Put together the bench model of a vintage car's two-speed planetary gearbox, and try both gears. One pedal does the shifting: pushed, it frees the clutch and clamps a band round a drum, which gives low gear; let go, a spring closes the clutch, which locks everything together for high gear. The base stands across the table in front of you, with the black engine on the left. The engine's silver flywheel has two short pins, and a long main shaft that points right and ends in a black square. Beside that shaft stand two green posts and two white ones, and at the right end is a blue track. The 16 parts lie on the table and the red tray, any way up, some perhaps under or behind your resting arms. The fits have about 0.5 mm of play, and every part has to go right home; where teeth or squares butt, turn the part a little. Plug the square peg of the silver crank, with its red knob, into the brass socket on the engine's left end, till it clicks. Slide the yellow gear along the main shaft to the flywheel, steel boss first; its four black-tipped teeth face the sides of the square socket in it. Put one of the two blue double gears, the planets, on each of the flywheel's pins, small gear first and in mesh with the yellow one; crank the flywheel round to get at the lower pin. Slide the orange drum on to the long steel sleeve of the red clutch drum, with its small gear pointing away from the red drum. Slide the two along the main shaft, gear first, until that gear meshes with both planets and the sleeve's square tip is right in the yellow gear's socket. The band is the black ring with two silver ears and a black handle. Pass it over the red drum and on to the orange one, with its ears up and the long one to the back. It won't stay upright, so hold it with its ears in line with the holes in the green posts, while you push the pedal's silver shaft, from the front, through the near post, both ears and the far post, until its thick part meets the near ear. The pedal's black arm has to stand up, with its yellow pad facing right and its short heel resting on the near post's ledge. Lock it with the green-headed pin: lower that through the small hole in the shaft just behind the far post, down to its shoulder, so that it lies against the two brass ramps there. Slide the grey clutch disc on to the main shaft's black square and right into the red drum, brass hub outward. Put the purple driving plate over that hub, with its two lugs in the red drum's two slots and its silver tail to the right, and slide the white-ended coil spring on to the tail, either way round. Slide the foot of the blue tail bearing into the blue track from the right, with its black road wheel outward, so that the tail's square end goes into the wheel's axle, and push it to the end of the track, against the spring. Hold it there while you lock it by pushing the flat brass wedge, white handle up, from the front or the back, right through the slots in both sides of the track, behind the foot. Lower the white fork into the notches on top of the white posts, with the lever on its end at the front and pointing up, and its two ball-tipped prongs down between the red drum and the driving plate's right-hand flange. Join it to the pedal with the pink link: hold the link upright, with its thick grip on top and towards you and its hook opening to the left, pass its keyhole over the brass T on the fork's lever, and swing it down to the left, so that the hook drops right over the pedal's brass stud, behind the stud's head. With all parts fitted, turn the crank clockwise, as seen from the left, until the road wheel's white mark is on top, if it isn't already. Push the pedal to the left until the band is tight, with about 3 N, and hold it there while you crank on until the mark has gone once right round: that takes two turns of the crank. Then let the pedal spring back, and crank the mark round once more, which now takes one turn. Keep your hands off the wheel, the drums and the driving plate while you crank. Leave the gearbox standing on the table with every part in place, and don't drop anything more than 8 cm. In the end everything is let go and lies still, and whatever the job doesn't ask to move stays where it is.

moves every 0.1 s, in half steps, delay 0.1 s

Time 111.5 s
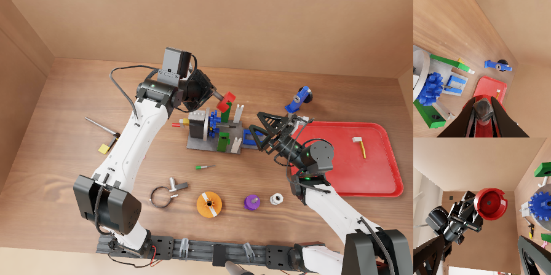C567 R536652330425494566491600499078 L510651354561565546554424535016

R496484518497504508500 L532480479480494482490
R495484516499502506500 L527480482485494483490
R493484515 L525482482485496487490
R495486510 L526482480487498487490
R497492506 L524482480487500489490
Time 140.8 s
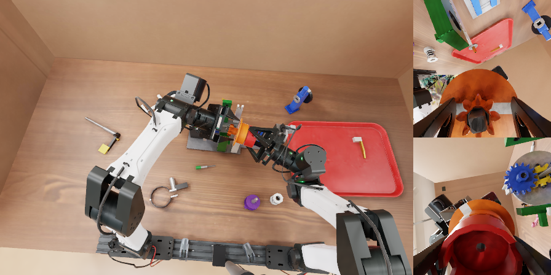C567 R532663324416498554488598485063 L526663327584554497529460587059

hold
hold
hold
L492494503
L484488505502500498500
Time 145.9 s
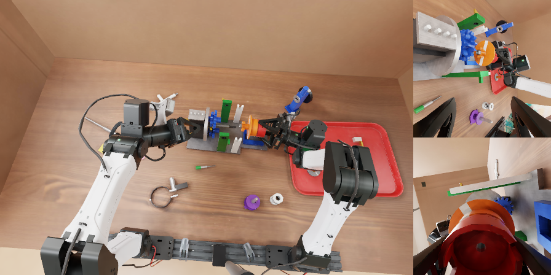C567 R547693344407505536499598481063 L493663326579549538557419486059

R498508494 L481532484545522508500
R499506494 L480530482547522508500
R499506494 L482532479545522508500
R500504496 L482530479545524508500
L484530479545524508500
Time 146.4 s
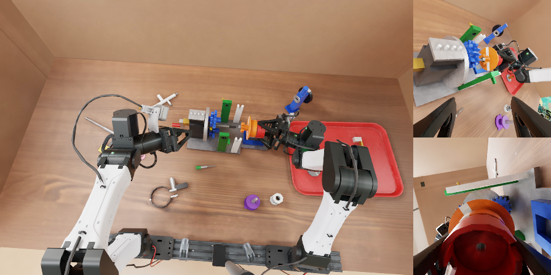C567 R547694344407506536499598481063 L487665325580540545559432456059

L484530479547524508500
L486530477547524508500
L486528477547524508500
L486528477547524508500
L486528477547524508500
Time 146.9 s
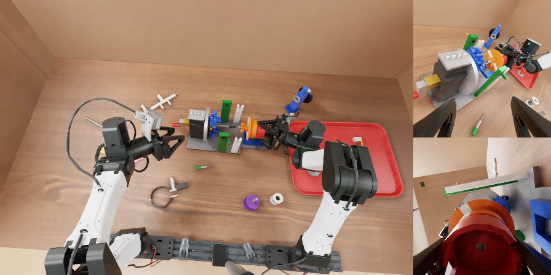C567 R547694344407506536499598481063 L482667325582530549558455432059

L486532475545524506500
L488536475541524505500
L492538477532522503500
L494534478528520504500
L496532478526518502500
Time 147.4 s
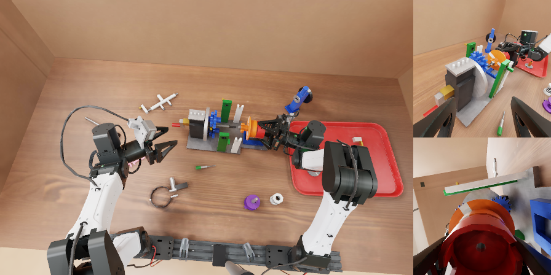C567 R547695344407506536499598481063 L476669324585520549552482417059

L494532478526518502500
L494534478524516502500
L498532480518514500500
L504528482510512497500
L508526481502510496500
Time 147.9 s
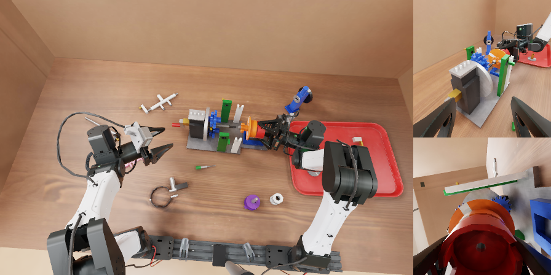C567 R547695344407506536499598481063 L474670323587515547547500412059

L509528483496508494500
L507528485494506495500
L507530485492504495500
L505522488494502497500
L503510494
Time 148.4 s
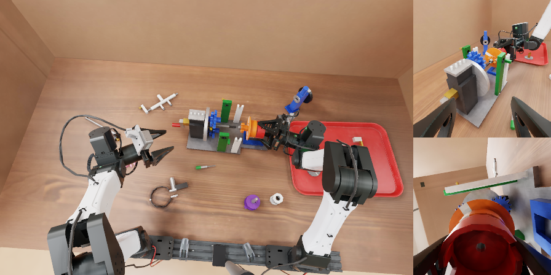C567 R547695344407506536499598481063 L474672322589514544545500411059

L502504498
hold
hold
hold
hold
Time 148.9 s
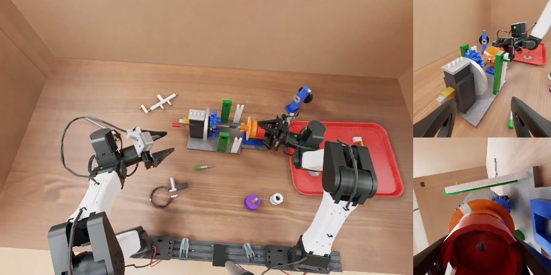C567 R547695344407506536499598480063 L475673321589513544544500410059

hold
R496500498498500500490
R494502499494502501490
R490502499492502503490
R488498501492502503490
R490496505494502501490
R495496506
R499494506
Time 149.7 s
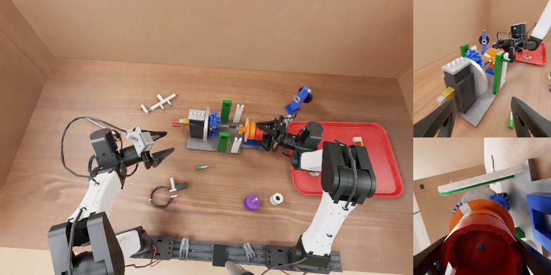C567 R545696343407507535498597475063 L475673321589513544544500410059

R499490508
R499490506
R499490506
R499490506
R498488504
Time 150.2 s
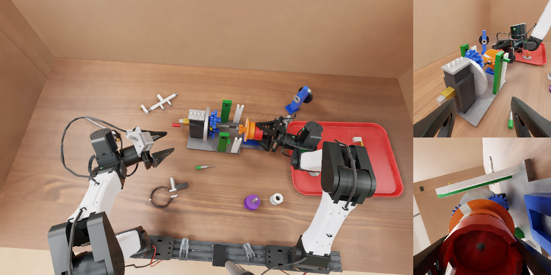C567 R545696343407507536498596474063 L475673321589513544544499410059

R500488504
R500488504
R500488502
R500486502504502500490
R498484504506504499490
R498486502
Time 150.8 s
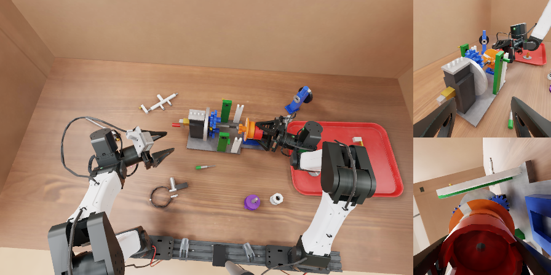C567 R545696343407508536498597474063 L475673321589513544544499410059

R498496500
hold
R500502496
R500502496
R500502496
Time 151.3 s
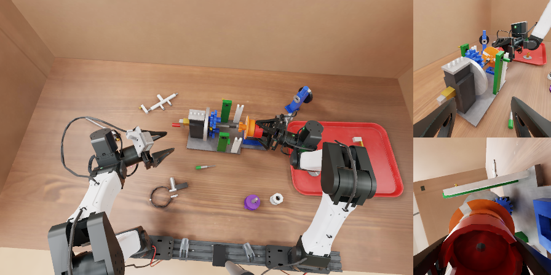C567 R545694344408507538498597478063 L475673321589514544544499410059

hold
hold
hold
hold
hold
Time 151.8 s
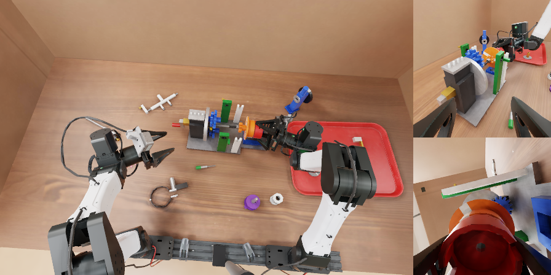C567 R545695344408507538497597476063 L475673321589514544544499410059

R498500500
R494500501
R492500501
R492500501
R488500501
R486500501
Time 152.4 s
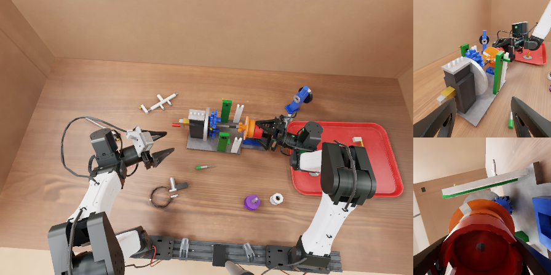C567 R545694344408507538497597476063 L475673321589514544544499410059

R486500501
R486500501
R486500499
R486500499
R486500499
R486500499
R486500499
R486500499
R490500499
R494500499
R498500498
R502500498
R506500499
R510500499
R510500499
R508500499
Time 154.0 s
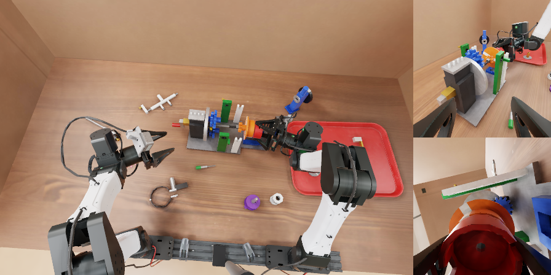C567 R545694344408507539497597475063 L475673321589514544544499410059

R508500499
R508500499
R508498499
R506498499
R506496501
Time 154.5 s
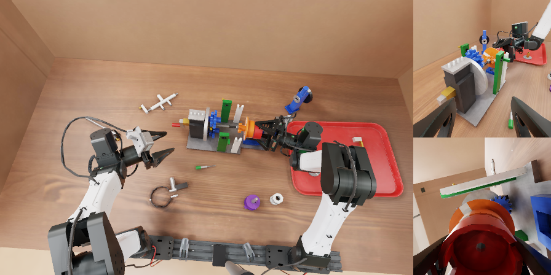C567 R545695343408507538497597475063 L475673321589514544544499410059

R504496502
R504498504
R502498504
R502498504
R500498504
hold
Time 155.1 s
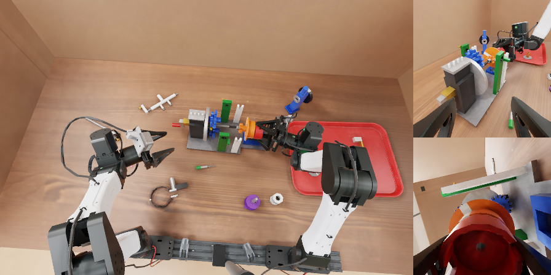C567 R545695343407507537498597476063 L475673321589514544544499410059

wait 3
R498500500
R494500501
R492502501
R490502501
R490502503
R488504503
R486504503
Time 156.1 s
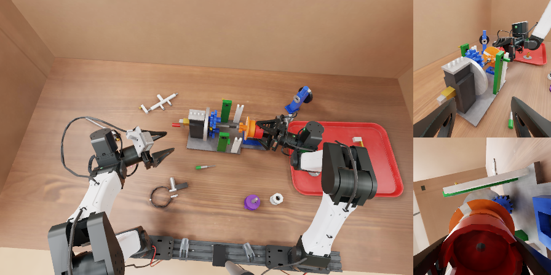C567 R545694343407507537498597477063 L475673321589514544544499410059

R484506503
R488506503
R488506503
R488508503
R488508503
R488508503
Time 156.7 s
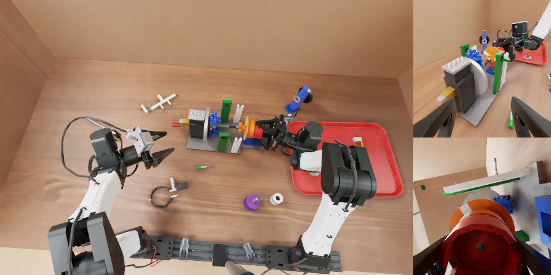C567 R545694344408506537498597478063 L475673321589514544544499410059

R488508501
R488508499
R488508499
R488508499
R492508499
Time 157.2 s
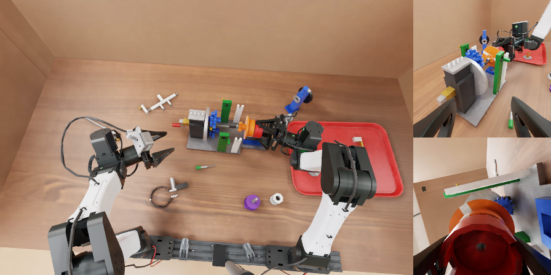C567 R545694344408506538497597477063 L475673321589514544544499410059

R496508496
R500506496
R502506496
R506506498
R510504497
R510504497
R510502497
R508502497
R510502497
R506500498
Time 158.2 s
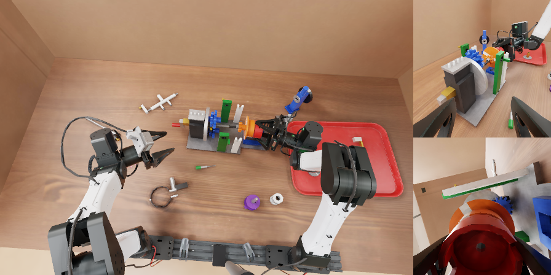C567 R545694344408507538497597476063 L475673321589514544544499410059

R504500498
R504500498
R504500498
R504500500
hold
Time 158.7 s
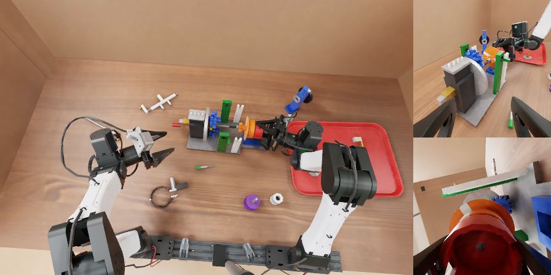C567 R545694344408507538498597476063 L475673321589514544544499410059

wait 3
R498500500
R494500501
R492502501
R490502501
R490502501
R488502503
R486504503
R484504503
R486506503
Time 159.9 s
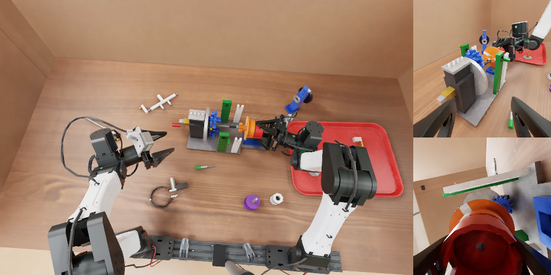C567 R545694343407507537498597477063 L475673321589514544544499410059

R488506503
R488506503
R488508503
R488508503
R488508503
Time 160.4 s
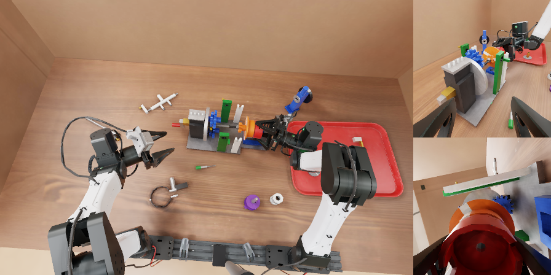C567 R545694344407506537498598478063 L475673321589514544544499410059

R488508501
R488508499
R490508499
R488508497
R492508497
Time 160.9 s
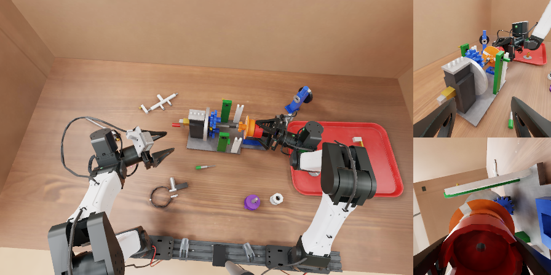C567 R545694344408506538497597477063 L475673321589514544544499410059

R496508496
R500506496
R504506496
R506506496
R510504497
R510504497
R510502497
R510500497
R510502497
R510500499
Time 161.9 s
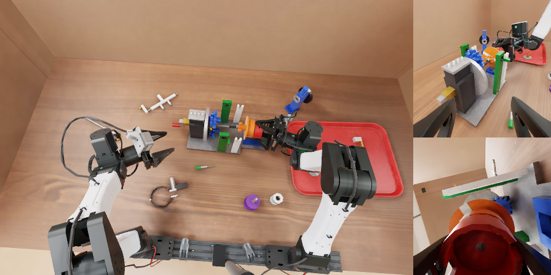C567 R545694344408507538497597475063 L475673321589514544544499410059

R506498498
R506498498
R506498498
R504498500
hold
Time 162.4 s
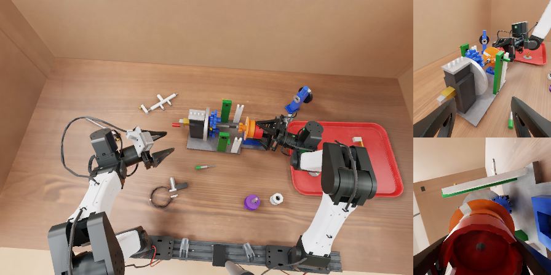C567 R545694343408507538498597476063 L475673321589514544544499410059

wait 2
R496498500
R492496501
R490496501
R486494501
R486494503
R484494505
R487496509
R489500513
R491502511
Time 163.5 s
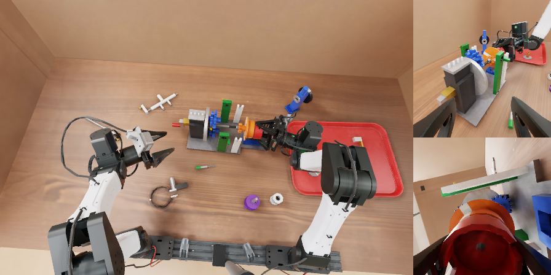C567 R545694343407507537498597476063 L475673321589514544544499410059

R489508509
R488510505
R488514499
R488512497
R487512493
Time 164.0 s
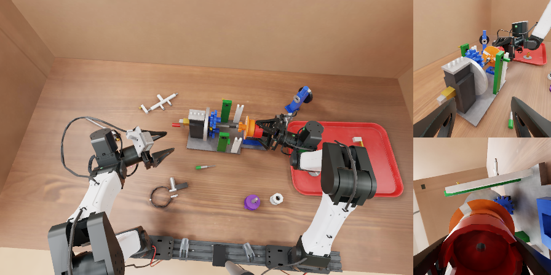C567 R545693344407506537498598479063 L475673321589514544544499410059

R487508493494502502490
R488504495494502502490
R488508497490502503490
R490510499490502501490
R492514501490502501490
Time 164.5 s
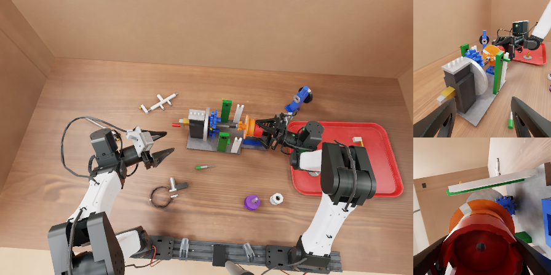C567 R544692344407505537498598480063 L475673321589514544544499410059

R492514501494502501490
R492514501494502501490
R492514501494502501490
R492514501494502501490
R492514501494502501490
R492514501494502501490
R492514501494502501490
R492514499494502501490
R492514499
R494514499
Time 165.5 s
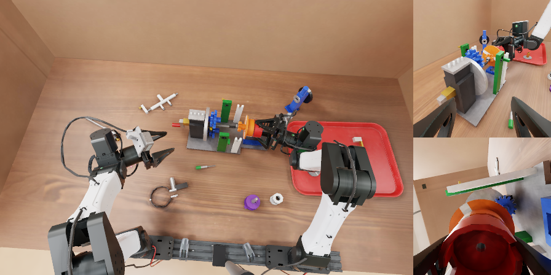C567 R544693344407505537497598479063 L475673321589514544544499410059

R496514498
R498514500
R498514500
R502514500
R504514500
R508514499
R512512499
R514512499
R518512498
R518512498
R516510499
R516512499
R516512497
R514510497
R514512497
R514512497
R516512497
R514512499
R510514499
R508514499
R508514499
R506516499
R504516500
R502518502
R500518500
R500518502
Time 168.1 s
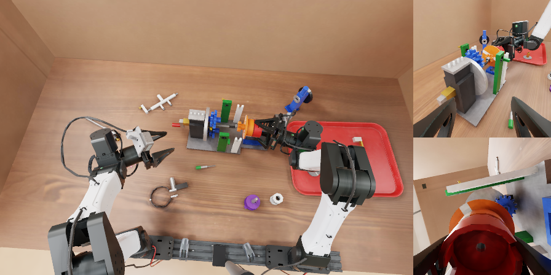C567 R544692344407505537497598479063 L475673321589514544544499410059

R500518502
R500518502
R500518502
R500518502
R500518502
R500518502
R500518502
R506516499
R510514499
R514514499
R518512498
R518510498
R518510498
R516510499
R514510497
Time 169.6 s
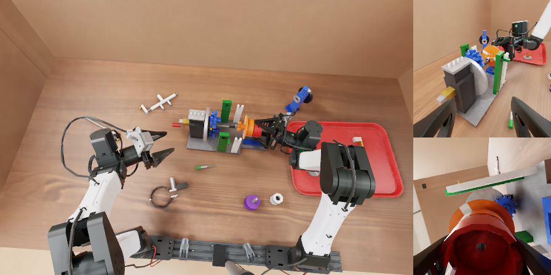C567 R544692344407505536497598478063 L475673321589514544544499410059

R514510497
R516510497
R516510499
R516510497
R512512497
R510512497
R510514499
R508514499
R506516499
R504516500
R502518500
R500518500
R500518500
R500518500
R500518500
R500518500
R500518500
R500518500
R500518500
R500518500
R506516499
R510516499
R514514499
R518512498
R518512498
R518510498
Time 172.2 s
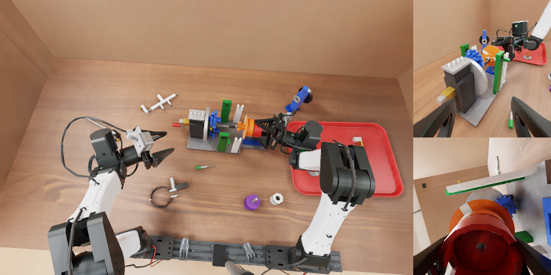C567 R544692344407505536497598479063 L475673321589514544544499410059

R516510499
R516510499
R516510499
R516510497
R516512497
R516512497
R518506498
R518500498500500500490
R520498498
R524500496
R530504495
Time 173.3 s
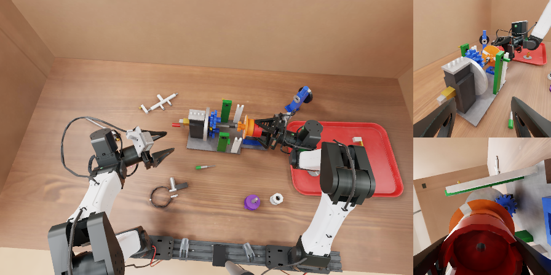C567 R544693344407505536497597477063 L475673321589514544544499410059

R534504495
R534504495502504498490
R532500495
R532494493508502497490
R529492492508502497490
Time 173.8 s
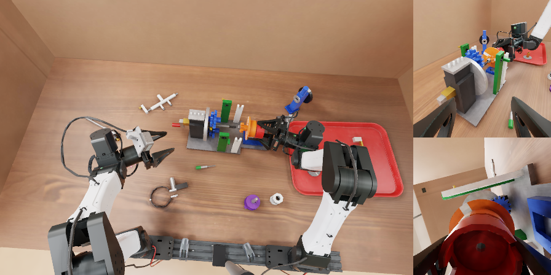C567 R547695344407507537497596474063 L475673321589514544544499410059

R519490492508500499490
R507488491508498499490
R503486494506498499490
R499488494
R496488494
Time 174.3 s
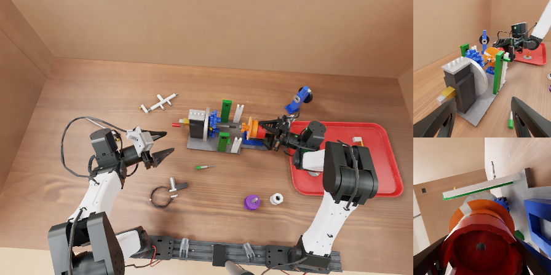C567 R548696344408507538497597475063 L475673321589514544544499410059

R496488494
R499488494
R505488494
R507488493
R507488493
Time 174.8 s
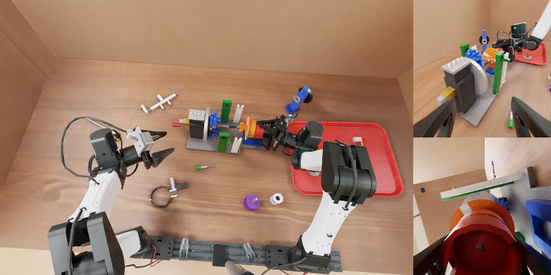C567 R546696344408507538498597476063 L475673321589514544544499410059

R507488493
R507488493
R506488496
R504486496
R504486498
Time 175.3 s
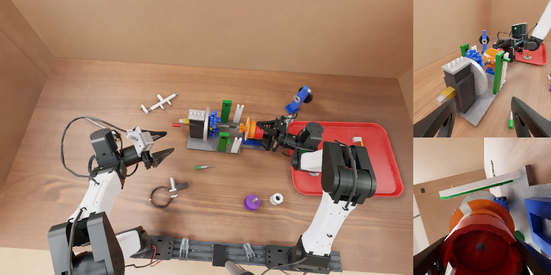C567 R546696344408507538497597475063 L475673321589514544544499410059

R504486498
R504488500
R502488500
R500490500
R500492500
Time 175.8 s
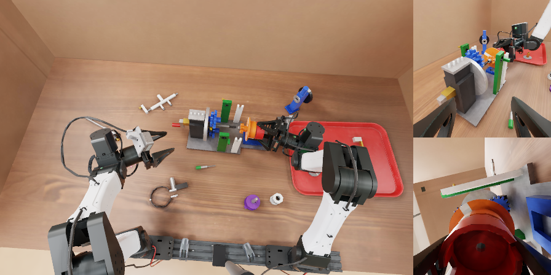C567 R547695343408507537497597476063 L475673321589514544544499410059

hold
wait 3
R498500500
R496500500
R494498501
R490498501498500500490
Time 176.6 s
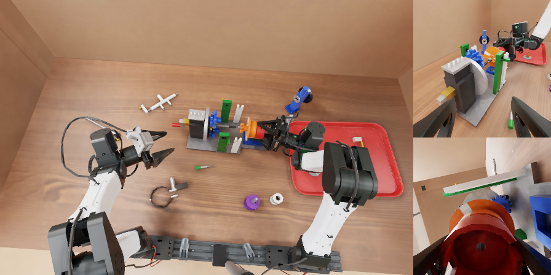C567 R546694343407507537497597477063 L475673321589514544544499410059

R492498501
R494500502
R494502502
R494502502
R494502502
R494502502
R494502502
R496502502
R496502502
